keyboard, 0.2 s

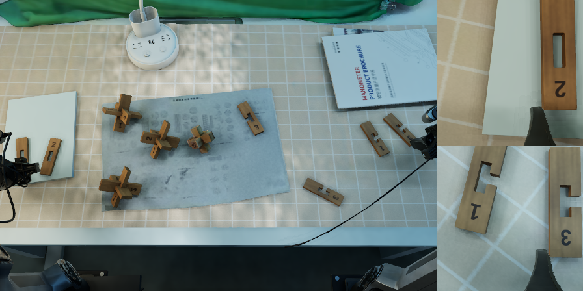R 465 810 357, -26 90 35, 80 0 60, 45. L -445 806 275, -8 91 41, 98 -2 22, 43. Camera 855, 0 92 38, 100 0 0

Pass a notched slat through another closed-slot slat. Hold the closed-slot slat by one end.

R> x1 L> a1
